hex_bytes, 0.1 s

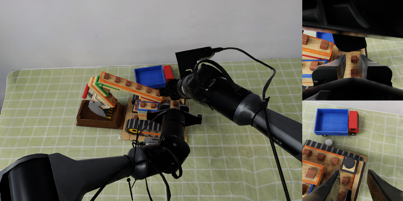R 60 517 371, -11 82 56, 98 0 19, 37. L 39 560 339, 9 51 86, 99 2 -11, 24. Camera 711, -4 84 54, 100 5 0

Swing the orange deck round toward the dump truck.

8027FB7FE806803804A4B800800800800800800C27
